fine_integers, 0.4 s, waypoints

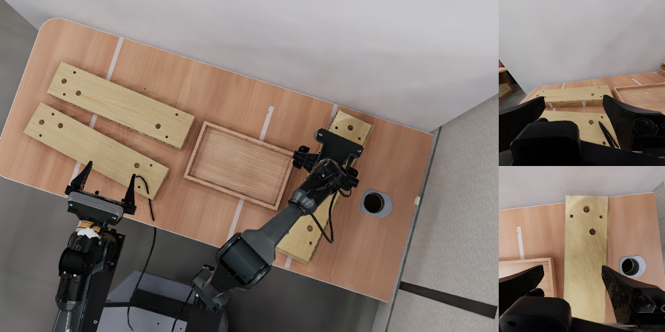R 373 -312 112, 26 -1 -97, -10 -99 -1, 100. L 180 161 161, 97 7 -25, 4 -99 -13, 100. Camera 137 -197 1521, 12 4 -99, 33 -94 0
37336,-31150,11165,-31102,1632,-4121,9980,18023,16102,16067,-23869,719,-18437,9980

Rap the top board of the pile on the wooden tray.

38038,-33387,10410,-31142,1786,-3290,9980,18023,16101,16068,-23869,719,-18438,9980
